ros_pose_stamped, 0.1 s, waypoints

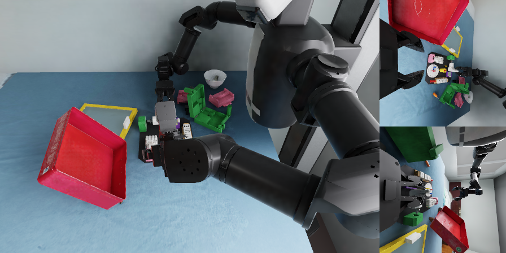R 407 -84 79, -10 98 -18, 99 10 3, 18. L 401 205 153, 23 -68 -69, -97 -24 -8, 62. Camera 315 703 724, -1 -73 -68, -100 1 0
right_pose: {position: {x: 0.4074, y: -0.0843, z: 0.0793}, orientation: {x: -0.508, y: -0.575, z: -0.437, w: 0.469}}
right_gripper: {position: 0.0180}
left_pose: {position: {x: 0.4006, y: 0.2053, z: 0.1533}, orientation: {x: 0.717, y: -0.577, z: 0.328, w: 0.212}}
left_gripper: {position: 0.0620}

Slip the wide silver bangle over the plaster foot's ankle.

right_pose: {position: {x: 0.4132, y: -0.0841, z: 0.0741}, orientation: {x: -0.508, y: -0.576, z: -0.437, w: 0.469}}
right_gripper: {position: 0.0000}
left_pose: {position: {x: 0.4009, y: 0.2055, z: 0.1534}, orientation: {x: 0.717, y: -0.577, z: 0.329, w: 0.212}}
left_gripper: {position: 0.0623}
